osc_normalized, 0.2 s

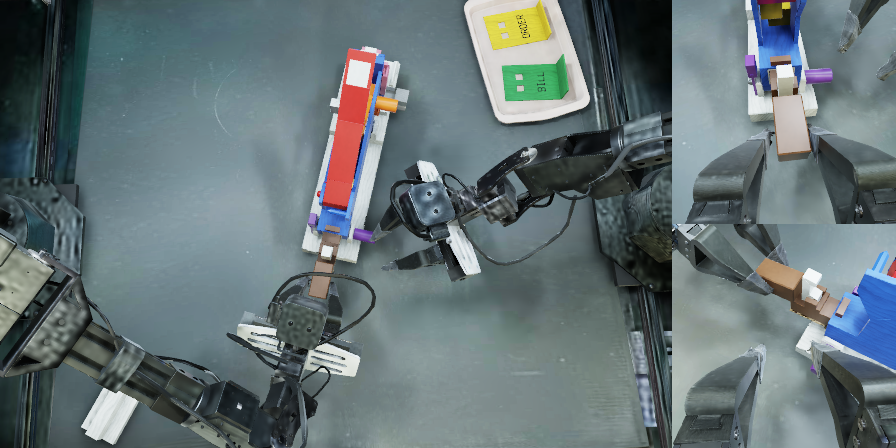R -42 -55 89, -27 77 -57, 95 31 -3, 31. L -82 31 66, 83 -27 -48, -31 -95 1, 23. Camera -199 8 874, 24 0 -97, -4 -100 -1

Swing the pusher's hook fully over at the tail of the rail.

[0.000, 0.000, 0.000, 0.000, 0.000, 0.000, -0.04, -0.003, -0.005, 0.001, -0.002, -0.002, 0.004, 1.00]
